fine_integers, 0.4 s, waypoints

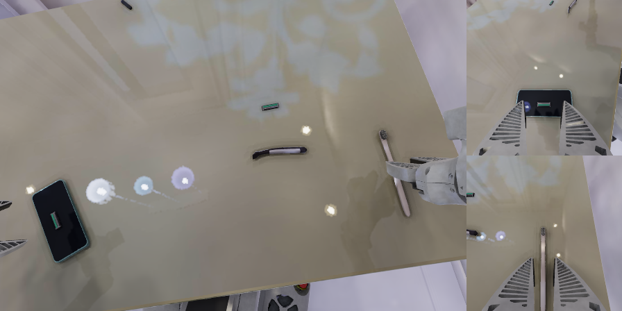R 578 -337 43, 33 12 -94, 33 -94 0, 38. L 331 349 109, 36 -31 -88, -73 -69 -6, 71. Camera 393 -101 580, 27 15 -95, 19 -98 -10
57780,-33655,4333,-29891,-5095,-5468,3778,33131,34890,10881,26652,-11694,7113,7078

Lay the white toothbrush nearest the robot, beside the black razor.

57805,-33419,2339,-29945,-5025,-5271,3463,33128,34893,10878,26653,-11698,7099,7200
